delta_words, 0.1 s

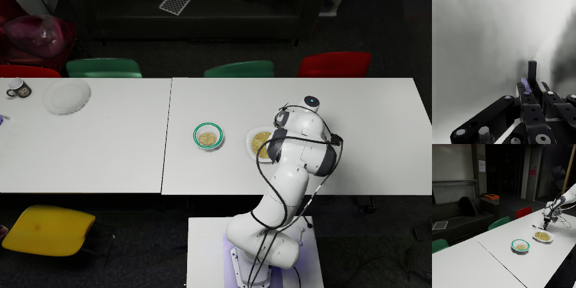R 417 1343 716, -1 100 2, -98 -1 -17, 9. Camera 1364, 0 89 45, 100 0 0

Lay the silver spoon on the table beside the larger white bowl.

R right 3 down 9 away 7 tipright 1 open 23
